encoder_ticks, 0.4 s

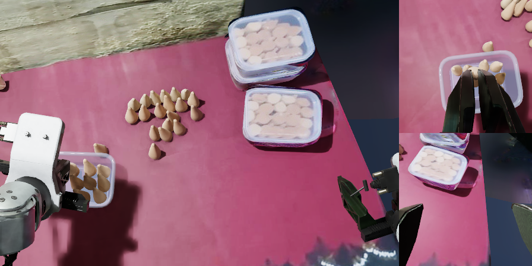R joints -27 -7 -21 -33 -49 69 79, 306 -205 144, 77 23 -60, 29 -96 1, 82. L joints -34 49 -7 -10 -77 67 34, 326 188 84, 62 -8 -78, -15 -99 -2, 5. Camera 115 3 746, 37 1 -93, 2 -100 0
1742,1969,1808,1668,1495,2830,2942,82,1666,2606,1965,1929,1174,2808,2434,5

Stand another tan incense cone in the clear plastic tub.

1742,1969,1808,1668,1495,2830,2942,82,1745,2662,2019,1886,1175,2781,2373,0
